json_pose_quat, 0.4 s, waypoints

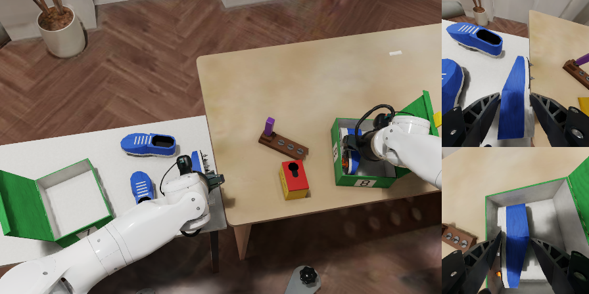R 538 -384 49, 43 6 -90, -30 -93 -20, 53. L 484 64 71, 54 -11 -83, 10 -98 19, 53. Camera 41 62 1051, 48 -6 -88, -13 -99 0
{"right": {"position": [0.538, -0.384, 0.049], "rotation": [0.069, -0.960, 0.169, -0.213], "gripper": 0.053}, "left": {"position": [0.484, 0.064, 0.071], "rotation": [0.078, 0.954, 0.076, 0.279], "gripper": 0.053}}

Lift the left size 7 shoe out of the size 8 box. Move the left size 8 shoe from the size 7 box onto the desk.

{"right": {"rotation": [0.069, -0.960, 0.170, -0.213], "gripper": 0.013}, "left": {"position": [0.486, 0.059, 0.069], "rotation": [0.080, 0.953, 0.076, 0.281], "gripper": 0.012}}
